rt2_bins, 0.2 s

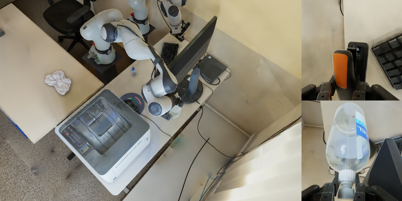R 698 -226 241, -10 68 -73, -99 -14 0, 32. L 309 305 116, -9 40 -91, -2 -91 -40, 35. Camera 1007 -816 1449, -30 35 -89, 75 67 0

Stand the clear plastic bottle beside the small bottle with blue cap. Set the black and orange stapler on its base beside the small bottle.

0 128 128 128 128 128 128 255 128 128 128 128 128 128 254
